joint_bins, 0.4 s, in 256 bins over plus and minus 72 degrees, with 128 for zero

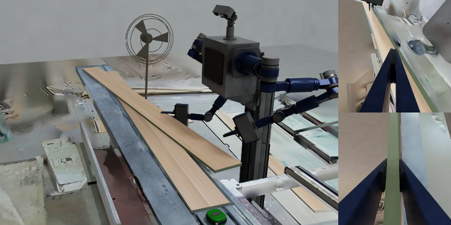R joints -145 102 108 -88 19 -56 88, 199 -489 20, 81 -59 -1, -1 0 -100, 15. L joints 0 -80 134 -130 58 -3 87, 44 97 82, 55 -67 -50, -33 38 -87, 0. Camera 950 1673 865, -32 -88 -34, -94 35 0

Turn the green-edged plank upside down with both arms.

128 128 128 128 128 128 128 0 119 119 124 139 125 125 127 0
